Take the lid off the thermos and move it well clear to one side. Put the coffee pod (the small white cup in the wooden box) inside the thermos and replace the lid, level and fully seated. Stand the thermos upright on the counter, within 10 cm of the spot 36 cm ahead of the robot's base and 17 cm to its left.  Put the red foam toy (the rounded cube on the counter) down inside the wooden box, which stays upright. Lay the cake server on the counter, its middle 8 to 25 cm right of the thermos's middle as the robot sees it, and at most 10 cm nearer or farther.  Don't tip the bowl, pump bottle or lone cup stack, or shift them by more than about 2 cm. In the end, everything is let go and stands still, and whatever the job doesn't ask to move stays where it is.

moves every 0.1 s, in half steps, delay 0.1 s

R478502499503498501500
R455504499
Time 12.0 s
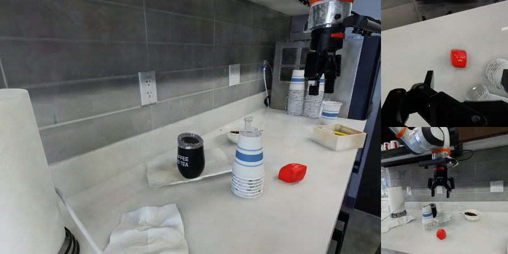C518 R587531399500599490421494439088e635432301

R412508495506494504500
R372512491510494507500
R345514484511494508500
R336514480511494508500
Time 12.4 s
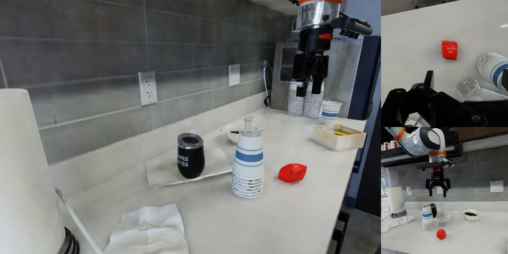C518 R573532398498600494424495435088e633431304

R334512476511494508500
R335506478511494508500
R334508489511494508500
R330512500511494508500
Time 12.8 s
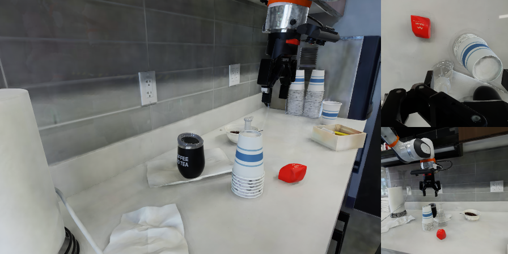C518 R552534394495600500428497431088e629430308

R330522520511494508500
R332532537509494509500
R337542557508494507500
R342548572508494507500
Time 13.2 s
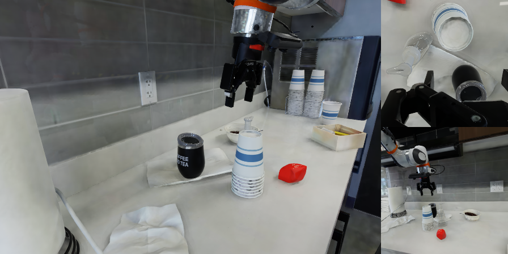C518 R526537396489599507433498426088e617429318

R348550580507494506500
R356552583509494505500
R381556571508494503500
R404558558508496503500
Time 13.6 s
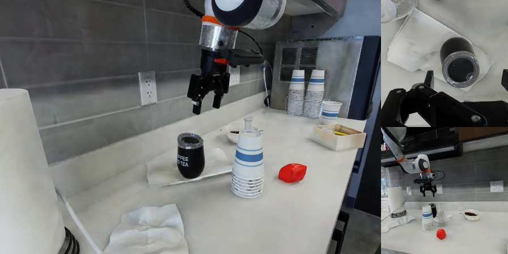C518 R508543404485598510435498424088e604432330

R438550538
R463540524
R480522514
R487508510
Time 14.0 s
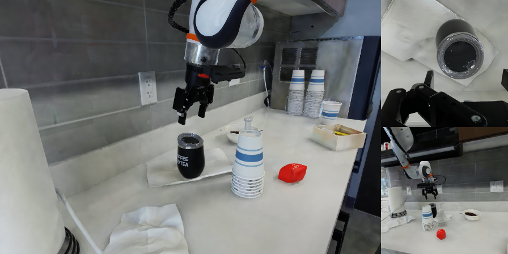C518 R499551409484598511437499422088e595435337

R493498508
R492496506
R494498505
R495498504
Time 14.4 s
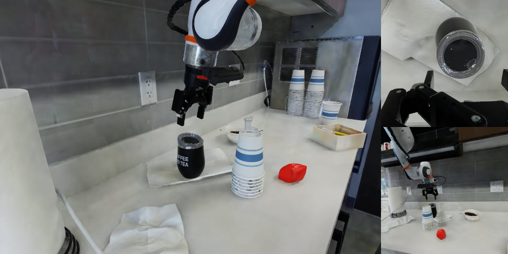C518 R499551410484598512437499422088e594436338

R495500504
R495500504
R495500504
R495500504
R495500504
R495500504
R496500502
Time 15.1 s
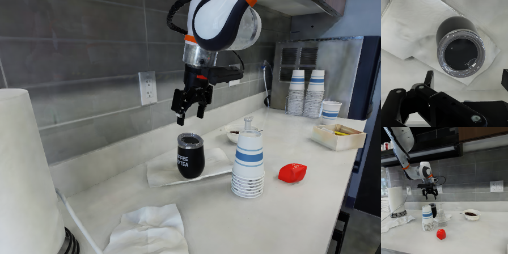C518 R498551410484598513437500423088e594436338

hold
hold
hold
hold
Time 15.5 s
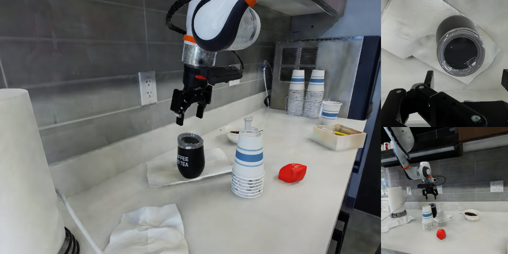C518 R498551410484598513436500423088e593436339

R498520501499494498500
R496540500499488498500
R496538502499488498500
R497544504499488498500
R500542504500492500500
R502532504500492500500
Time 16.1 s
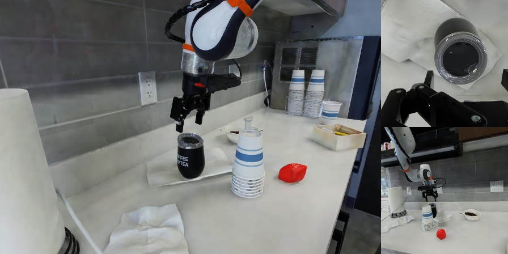C518 R497557410485598512438500421088e591438341

R502530504500494500500
R504524503500494500500
R505520502
R505518502
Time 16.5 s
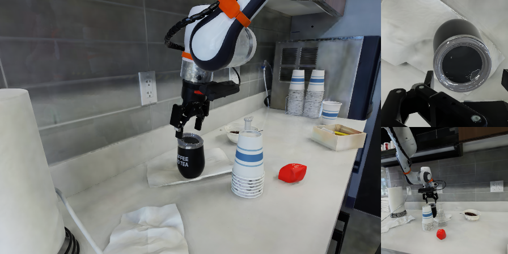C518 R497561410485598511439500421088e589439342

R505518502
R507516501
R507516501
R507516501
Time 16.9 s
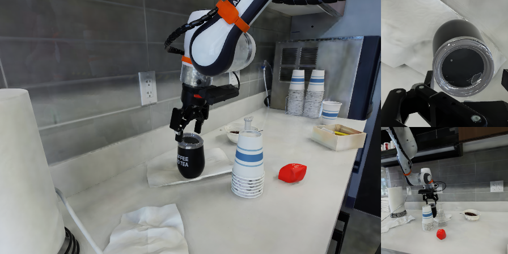C518 R497564410485598511439500421088e588440344

R509512500
R510508502
R510504502
R510502502
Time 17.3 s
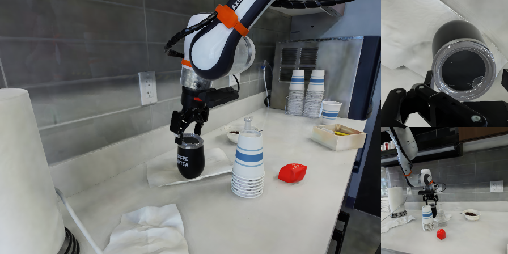C518 R496565410485598511439500421088e587441344

R510500502
R510500502
R510500502
R510500502
R510500502
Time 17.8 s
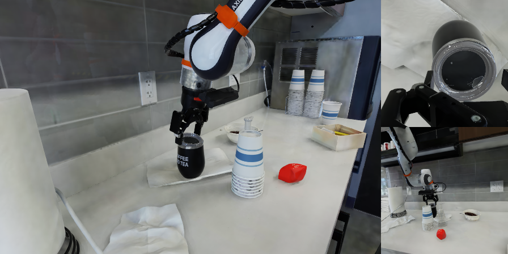C518 R496565410485598511440500420088e587441344

R509500500
R508500498
R505500497
R505498496
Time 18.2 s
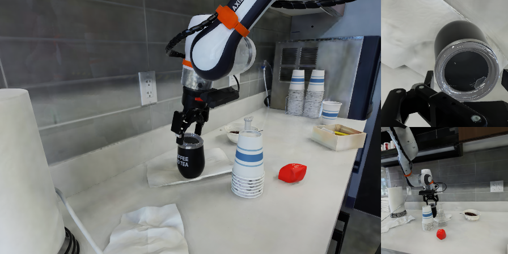C518 R497566411485598511441500420088e588441344

R505498496
R505498496
R505498496
R505498496
R504498498
R504496498
R504496498
R502496499
R504494498
R505494496
R505494496
R505494496
R505494497
R505494497
R504494498
R504494498
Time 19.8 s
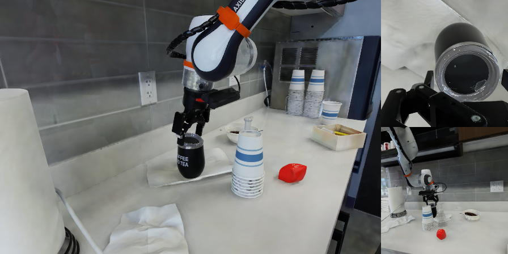C518 R498566410485598511441500419088e588440344

R501496497
R501496497
R501496497
R501496497
R501496497
R501496497
R501496497
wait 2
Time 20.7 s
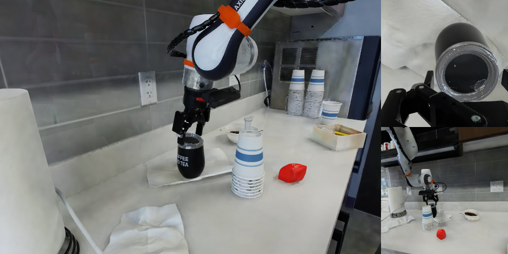C518 R498565410485598512441500419088e588440344

hold
hold
hold
R500502500500500500460
R500500500500500500460
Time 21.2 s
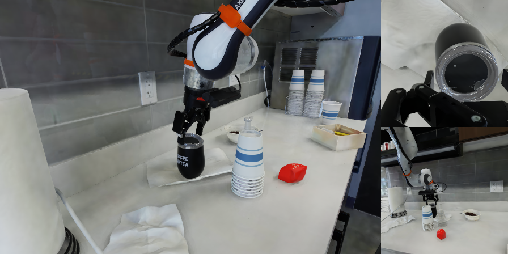C518 R498565410485598512441500419087e588440344

R500500500500500500460
R500500500500500500460
R500500500500500500460
R500500500500500500460
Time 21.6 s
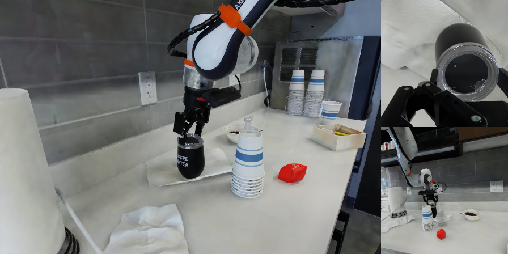C518 R498565410485598512441500419077e588440344

R500482500
R500462500
R503440501
R505424502
R527432529496502497490
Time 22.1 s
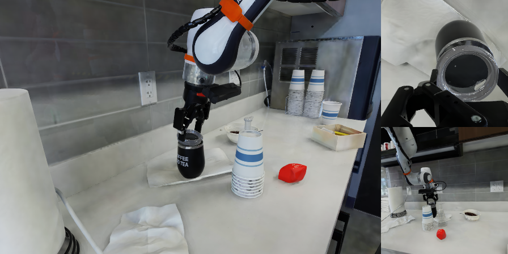C518 R498561410484598512441500420077e590439342

R546448556496504495490
R572472592495506494490
R590490617495508494490
R601500625492508493490
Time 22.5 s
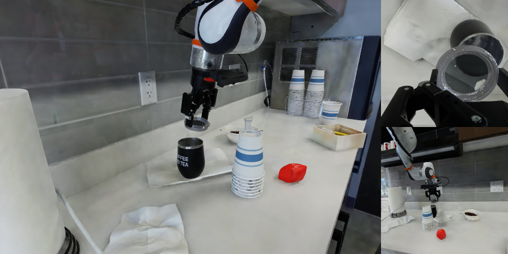C518 R506553417485598512439500421077e595436340

R602504624492508493490
R603506617492508493490
R604508613493508494490
R607508607493508494490
